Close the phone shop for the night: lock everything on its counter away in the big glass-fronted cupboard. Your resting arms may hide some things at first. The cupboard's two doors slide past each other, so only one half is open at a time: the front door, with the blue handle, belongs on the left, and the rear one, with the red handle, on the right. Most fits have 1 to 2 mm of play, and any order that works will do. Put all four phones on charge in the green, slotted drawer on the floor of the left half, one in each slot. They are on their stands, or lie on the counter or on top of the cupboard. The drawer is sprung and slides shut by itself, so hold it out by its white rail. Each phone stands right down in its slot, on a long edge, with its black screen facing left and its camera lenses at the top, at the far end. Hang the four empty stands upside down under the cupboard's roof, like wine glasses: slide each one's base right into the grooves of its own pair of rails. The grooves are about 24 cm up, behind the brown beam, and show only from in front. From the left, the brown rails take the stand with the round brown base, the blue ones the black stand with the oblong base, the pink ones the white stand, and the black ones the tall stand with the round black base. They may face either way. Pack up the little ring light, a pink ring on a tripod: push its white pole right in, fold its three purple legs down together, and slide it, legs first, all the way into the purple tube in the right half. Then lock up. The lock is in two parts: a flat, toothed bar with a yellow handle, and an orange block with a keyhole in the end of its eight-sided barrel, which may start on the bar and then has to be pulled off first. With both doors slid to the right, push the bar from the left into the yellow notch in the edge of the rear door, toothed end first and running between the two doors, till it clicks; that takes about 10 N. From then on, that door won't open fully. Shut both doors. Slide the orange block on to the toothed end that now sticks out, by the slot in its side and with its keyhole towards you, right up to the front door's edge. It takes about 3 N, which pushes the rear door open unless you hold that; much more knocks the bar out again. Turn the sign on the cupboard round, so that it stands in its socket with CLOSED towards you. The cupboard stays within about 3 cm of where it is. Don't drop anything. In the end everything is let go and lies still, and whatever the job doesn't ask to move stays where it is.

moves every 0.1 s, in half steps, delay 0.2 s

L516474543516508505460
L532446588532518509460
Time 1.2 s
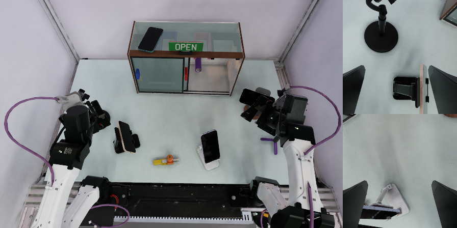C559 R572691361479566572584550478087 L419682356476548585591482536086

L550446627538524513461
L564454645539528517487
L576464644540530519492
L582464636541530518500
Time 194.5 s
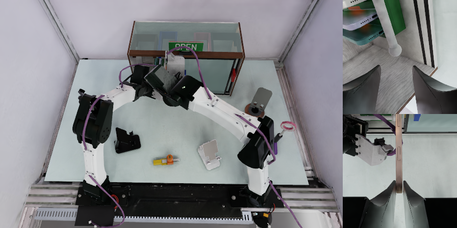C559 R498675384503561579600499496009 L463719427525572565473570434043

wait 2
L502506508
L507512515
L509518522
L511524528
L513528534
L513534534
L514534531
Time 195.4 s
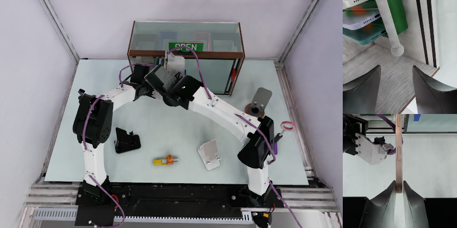C559 R498675384503561579600499496009 L463719427525571566473570434043

L512530532
L515526533
L515526533
L513524529
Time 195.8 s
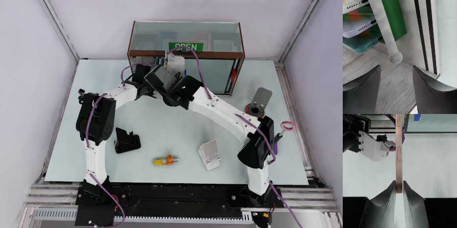C559 R498676384503561579600499497009 L464722429525572565473569433043

L512522526
L509518522
L510516520
L510516520
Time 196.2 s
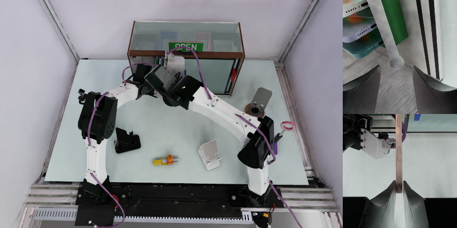C559 R497676383503561579600499497009 L464723431525572565473569433043

L510518518
L507516517
L505510509
L504500505
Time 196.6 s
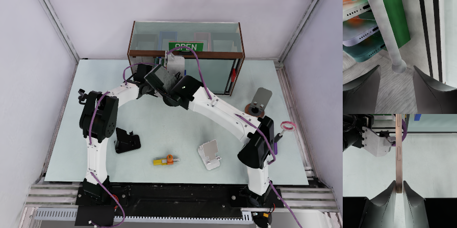C559 R497676384503561579600500497009 L465724433525572565473570434043

L503494503
L503494501
hold
hold
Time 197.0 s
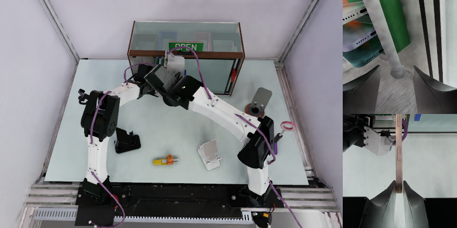C559 R497675384503561579600500497009 L465725434525571566473570434043

hold
L497500499500500500460
L499500498500500500460
L499500498500500500470
L503494503504502499482
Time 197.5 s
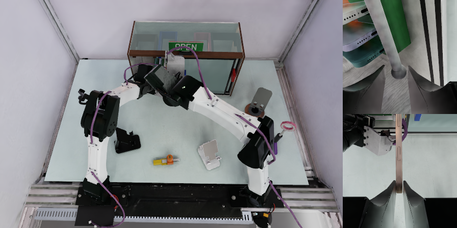C559 R497675384503561579600500497009 L465725433525572565473570433024

L501494504504500499481
L501494502504500499481
L503494501
L501494502
L501496502
L501496502
L501496502
L501496502
L501496502
L501496502
L501496491501504496490
L500496479500508492490
L502496453498516486490
L502496426492524480490
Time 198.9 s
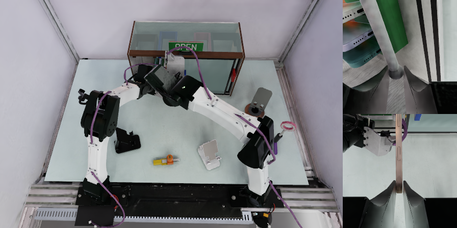C559 R497676384503561579600500497009 L465726433525571565474570434019

L501496403486528475490
L503496394481532474490
R493514517 L502496392479532473490
R484530534 L501496391479532473490
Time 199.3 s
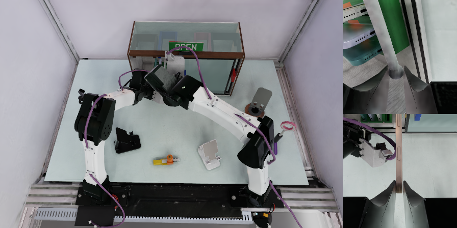C559 R497676384503561579600500497009 L465725426536568564474573437019

R476544550 L501496389479532473490
R472548557 L500496387478532471490
R473540561 L500496387478532471490
R471528561505498503492 L500496387478532471490
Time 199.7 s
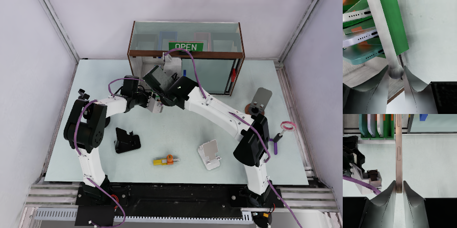C559 R495682387504562579600499496009 L465725413552566554473573437019

R467518561506496505492 L500496412480526477490
R467518561506496505492 L501496435483518485490
R471524555506496505492 L501496458486510490490
R477526547505496503492 L499496465487506492490
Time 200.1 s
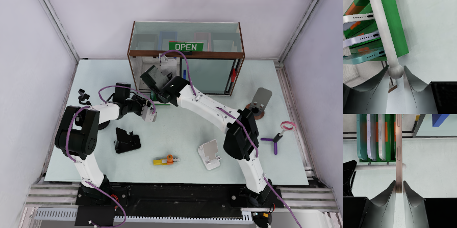C559 R491691396505562578600498495009 L465725402564562545473573437019

R485516534505496503492 L499496465487506493490
R489512524505496503492 L500496466487506493490
R491510518505496503492 L499496469487506493490
R494514514 L501496477490504495490
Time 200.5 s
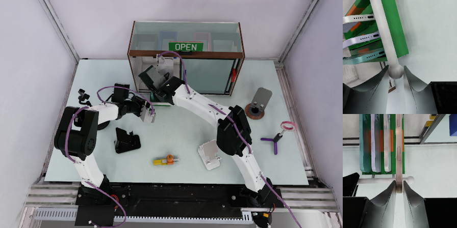C559 R488698401505562578600499495009 L465725401566562543473573437019

R499518509 L500496485492502496490
R504524505 L500496492
R506526505499496496492
R507528502499496496492 L500496500
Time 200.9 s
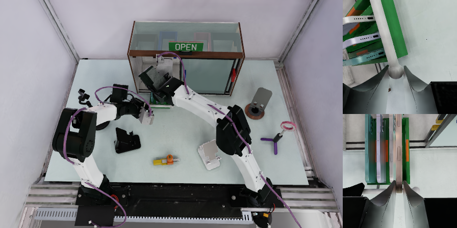C559 R486698403503560580600502495009 L465725397568562538472571435019

R507528502498496494492 L499496498
R505522503 L499496498
R504514505 L499496498
R505514503 L499496498
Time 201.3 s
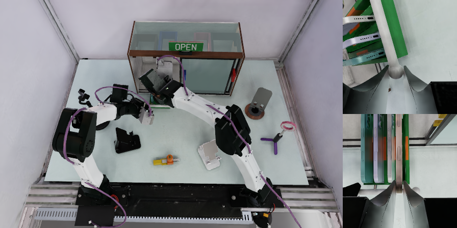C559 R486702403503561579600501495009 L465725397568562538472571435019

R507512502 L499496498
R507510502 L499496498
R507506502 L499496498
R507506502 L499496498
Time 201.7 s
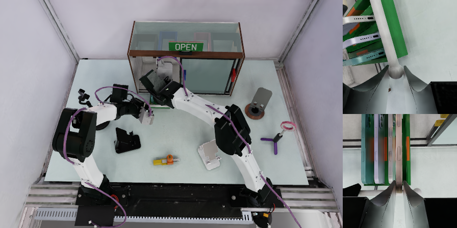C559 R486703403503560580600502496009 L465725397568562538472571435019

R506506500
R506506500 L499496498
L499496498
hold
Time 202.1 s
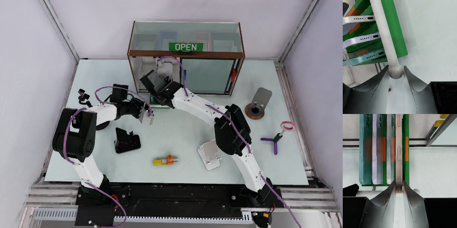C559 R487704404503561580600500496009 L465725397568562538472571435019

R500496500 L499496498
R500494500 L499496498
R499496498
R499496498 L499496498
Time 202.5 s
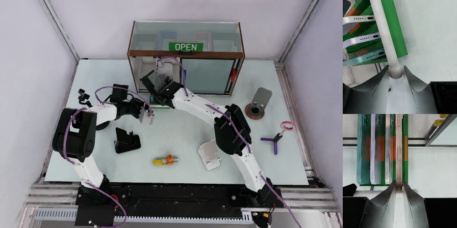C559 R487705404503561579600499497009 L465725397568562538472571435019

R499496498 L499496498
R499496498 L499496498
R500494500 L499496498
R499494498
R500494500 L501496497
R500496500
R500494500 L499496498
R500496500 L500496500
R500496500 L499496498
R500496500 L499496498
R500496500 L499496498
R499496498 L499496498
R500502500 L499496498
R503508501 L499496498
R503512501503502501492
R503516503 L499496498
R504512505
R502508508505502503492 L501496497
R502500508506502505492 L499496498
